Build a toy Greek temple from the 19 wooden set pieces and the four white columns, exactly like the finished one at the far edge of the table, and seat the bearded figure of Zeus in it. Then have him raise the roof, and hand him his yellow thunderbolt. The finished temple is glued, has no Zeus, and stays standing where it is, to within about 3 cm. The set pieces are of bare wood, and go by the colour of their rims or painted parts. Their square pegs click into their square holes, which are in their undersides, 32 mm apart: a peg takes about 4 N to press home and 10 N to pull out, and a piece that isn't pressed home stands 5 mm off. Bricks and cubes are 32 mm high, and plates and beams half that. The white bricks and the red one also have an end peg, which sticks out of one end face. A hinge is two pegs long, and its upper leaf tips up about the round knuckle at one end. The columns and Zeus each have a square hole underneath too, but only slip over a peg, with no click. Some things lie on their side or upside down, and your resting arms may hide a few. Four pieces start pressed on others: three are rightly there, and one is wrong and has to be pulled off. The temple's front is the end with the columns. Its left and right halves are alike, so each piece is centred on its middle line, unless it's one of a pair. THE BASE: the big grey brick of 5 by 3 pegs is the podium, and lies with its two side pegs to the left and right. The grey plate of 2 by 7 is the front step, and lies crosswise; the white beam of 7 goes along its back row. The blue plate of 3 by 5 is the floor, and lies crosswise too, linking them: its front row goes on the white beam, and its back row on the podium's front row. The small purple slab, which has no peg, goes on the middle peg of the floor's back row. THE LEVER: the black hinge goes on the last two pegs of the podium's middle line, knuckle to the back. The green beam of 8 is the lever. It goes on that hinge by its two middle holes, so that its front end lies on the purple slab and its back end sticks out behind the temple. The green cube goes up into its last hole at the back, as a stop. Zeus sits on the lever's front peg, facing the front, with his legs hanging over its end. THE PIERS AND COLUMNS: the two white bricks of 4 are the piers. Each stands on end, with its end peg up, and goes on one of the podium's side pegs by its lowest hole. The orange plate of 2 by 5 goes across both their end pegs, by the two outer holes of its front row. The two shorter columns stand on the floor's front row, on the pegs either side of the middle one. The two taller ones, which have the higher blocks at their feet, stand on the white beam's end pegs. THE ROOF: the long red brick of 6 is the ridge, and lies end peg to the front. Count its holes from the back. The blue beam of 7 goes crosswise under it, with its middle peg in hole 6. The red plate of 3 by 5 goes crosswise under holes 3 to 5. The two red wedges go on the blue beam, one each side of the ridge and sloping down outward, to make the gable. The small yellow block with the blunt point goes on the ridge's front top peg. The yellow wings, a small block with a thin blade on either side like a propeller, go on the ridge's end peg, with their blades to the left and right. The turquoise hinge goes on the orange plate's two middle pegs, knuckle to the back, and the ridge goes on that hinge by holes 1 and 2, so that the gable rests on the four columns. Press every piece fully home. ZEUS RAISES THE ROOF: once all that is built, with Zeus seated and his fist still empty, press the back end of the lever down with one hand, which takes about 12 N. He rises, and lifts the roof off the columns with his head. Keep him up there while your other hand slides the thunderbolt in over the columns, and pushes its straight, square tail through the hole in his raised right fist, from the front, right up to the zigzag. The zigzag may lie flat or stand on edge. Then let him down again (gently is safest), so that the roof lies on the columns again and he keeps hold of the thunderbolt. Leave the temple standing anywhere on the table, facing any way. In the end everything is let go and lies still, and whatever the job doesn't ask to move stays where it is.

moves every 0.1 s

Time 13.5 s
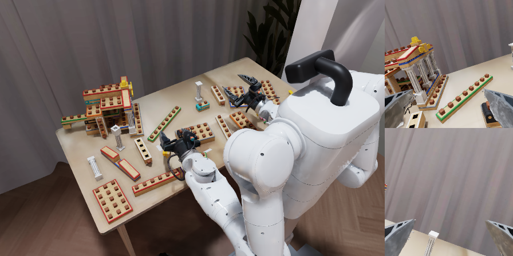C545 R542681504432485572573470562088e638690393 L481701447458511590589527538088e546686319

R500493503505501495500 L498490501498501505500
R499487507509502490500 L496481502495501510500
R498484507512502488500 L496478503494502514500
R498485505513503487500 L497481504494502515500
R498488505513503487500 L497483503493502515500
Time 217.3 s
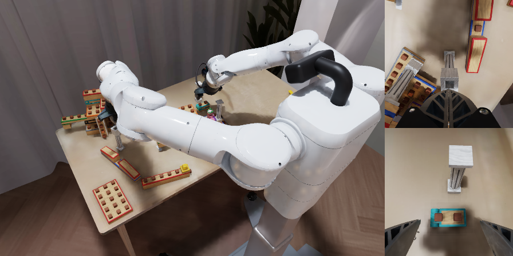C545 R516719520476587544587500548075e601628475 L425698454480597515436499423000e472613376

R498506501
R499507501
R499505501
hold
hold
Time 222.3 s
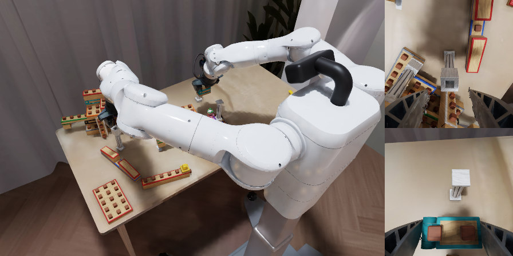C545 R513707521477587544588500547063e600625475 L425698454480597515436499423051e472612377

R496475494501501501490
R497471488
R493462486500501501490
R493467481500502501490
R492473475e499496500
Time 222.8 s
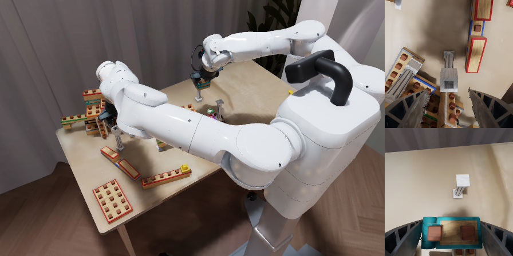C545 R512695515479587545590499544063e601619475 L425698454480597515436499423051e472612377

R490477469500501501490e497498499
R488485465
R489491464500501501490 Le502494502
R490493464 Le502493502
R493495478
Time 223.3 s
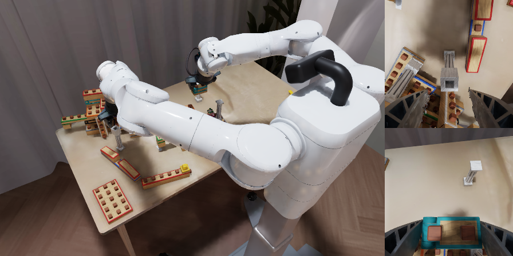C545 R508689498479587545591500542063e597618474 L425698454480597515436499423051e473610377

R493496478500501501490
R493497471e486487494
R488497461500500500490e481485492
R494496481
R495497480
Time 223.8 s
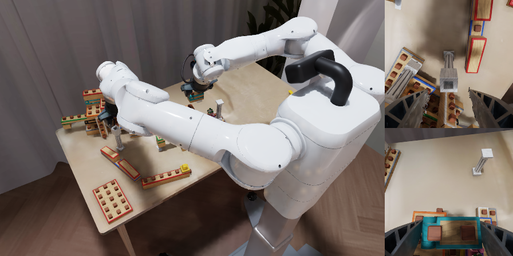C545 R504688485480587546592500540063e591615471 L425698454480597515436499423051e473610378

R495497475500502500490
R492497469e484488491
R493496477e487486492
R496502488 Le502494502
R498509492501501500490 Le502493502
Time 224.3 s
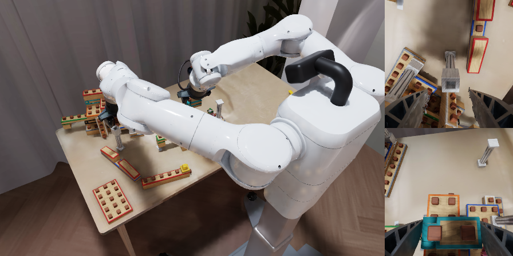C545 R501688474480587546592500539063e585612468 L425698455480597516436499423051e473609378

R499511493
R499509494
R500507496
R499507496e496495497
R499506496e496494497
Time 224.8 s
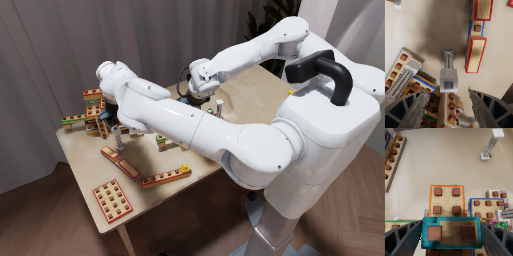C545 R501693471481587546592500539063e583613467 L425698454480597515436499423051e474609378

R499504498
R500504498500501500490
R500503499
hold
hold
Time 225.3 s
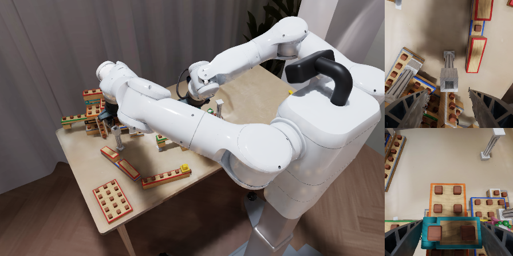C545 R501694470481587546592500538063e582613467 L425698454480597515436499423051e474609378

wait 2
R500503499
R499506498
R499508498
R500507499
R500506500
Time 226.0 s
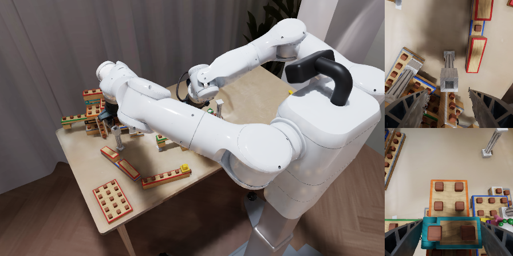C545 R501697470481587546592500538063e581614466 L425698454480597515436499423051e474609378

R500507500
R500505500
R501504499
hold
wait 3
R502504498
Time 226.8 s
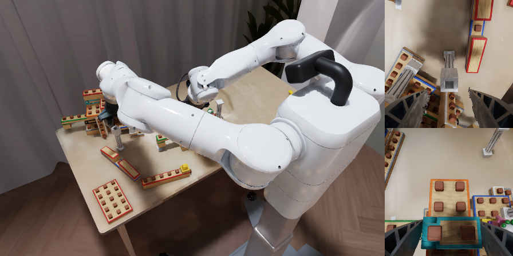C545 R500698470481586547593500538063e581615466 L425698454480597515436499423051e474609378

R503507498499501499490
R503506498
R503507498
R504508498
R505509497
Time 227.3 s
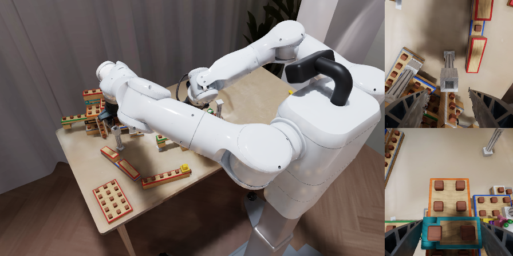C545 R500700470481586547593500537063e581616466 L425698454480597515436499423051e474609378

R505510497499500498490
R506511496498500497490
R506511496498500498490
R500500500500500500490
hold
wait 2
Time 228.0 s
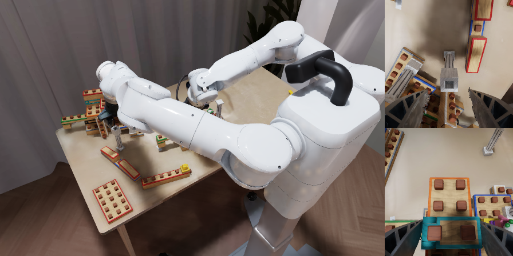C545 R500700470481586547593500537063e580616466 L425698454480597515436499423051e474609378

R501501500500500500514
R501501500500500500513
R501501500500500500510
hold
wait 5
R501487497
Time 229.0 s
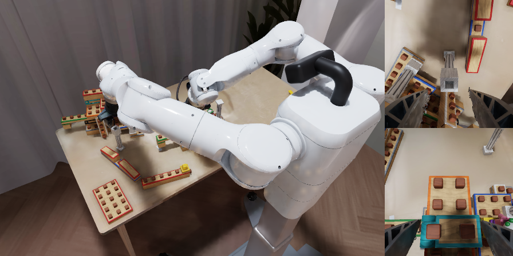C545 R501700469482587547593500537074e581615466 L425698454480597515436499423051e474609378

R502474494
R504466504501496501500
R508467515502492502500
R510482527502490503500
R509495531502489503500
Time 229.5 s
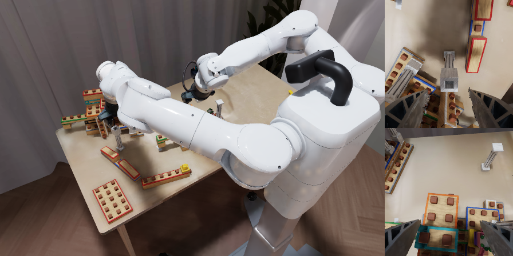C545 R504688476473585546588502548074e591609471 L425698454480597515436499423051e474609378

R512503533502490501500
R511505532502489502500
R510506533502489502500
R511508531502490501500
R510508532502489502500
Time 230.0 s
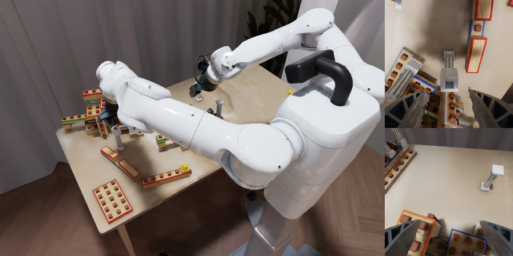C545 R508690491462582543577503564074e605610475 L425698454480597515436499423051e474609378

R511509534502488502500
R511508531502491502500
R511509530502491502500e523511503
R510510532502489502500e523513503
R511510531502491502500
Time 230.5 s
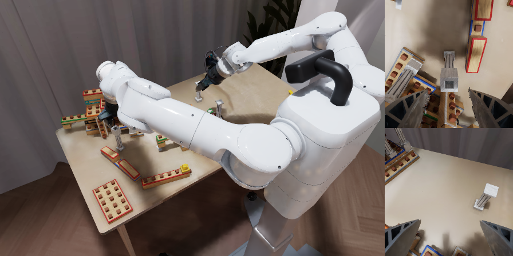C545 R512694509448577536560503580074e619614477 L425698454480597515436499423051e474609378

R510509531502491502500
R510512532502489501500
R512512534502490501500
R512513534502491501500
R510513534502492502500
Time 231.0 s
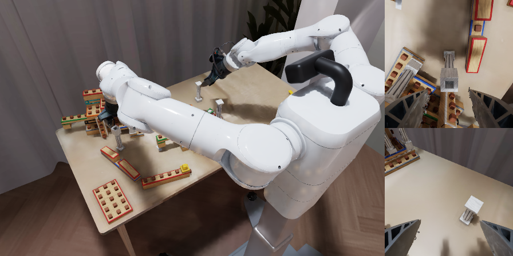C545 R515698524438573527542502591074e623616477 L425698454480597515436499423051e474609378

R509513532501493502500
R507510522501495500500
R503512515501497500500
R498513509501497501500e493513501
R499515507501498500500e493514500
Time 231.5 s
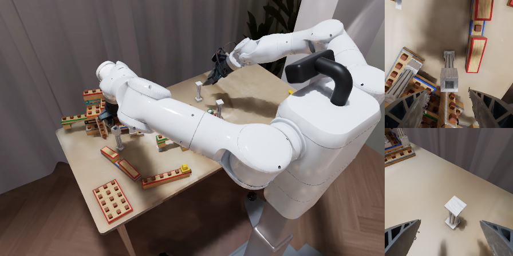C545 R517703532435572524534500594074e620620478 L425698454480597515436499423051e474609378

R497511506500498500500
R497508505
R498507505500499501500
R499508504500498501500
R499508504
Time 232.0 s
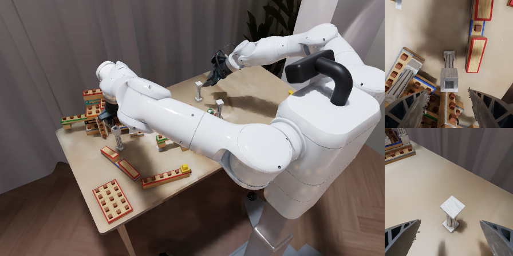C545 R516707535433571521531501595074e617624478 L425698454480597515436499423051e474609378

R499508504501499499500
R499506502
R500504501
hold
hold
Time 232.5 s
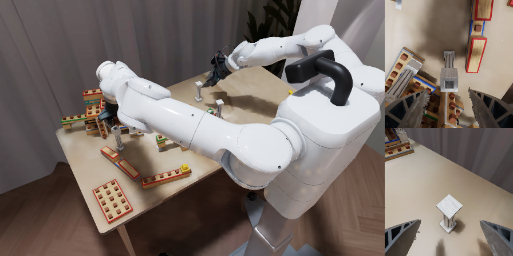C545 R516709536433571521530500595074e616625477 L425698454480597515436499423051e474609378

hold
R500501499500500500469
R500501499500500500469
R500500500500500500482
hold
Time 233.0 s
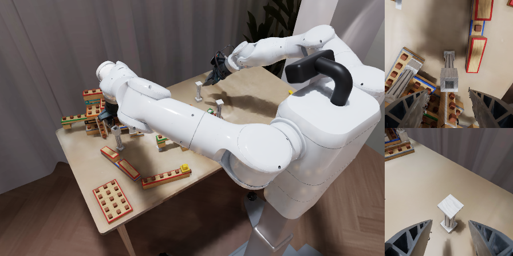C545 R516709536433571521530500595045e615625477 L425698454480597515436499423051e474609378

hold
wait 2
R496513502
R492523504
R494521502499499500500
R496516503
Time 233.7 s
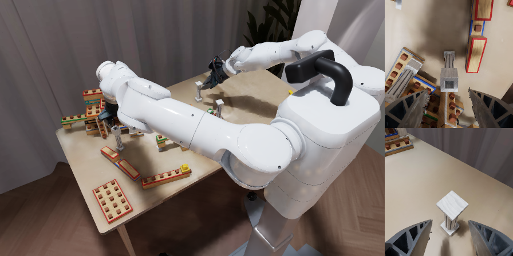C545 R513716537432571520529500596045e610630477 L425698454480597515436499423051e474609378

R496515504
R494516501
R497509501
R498506501
R497506502
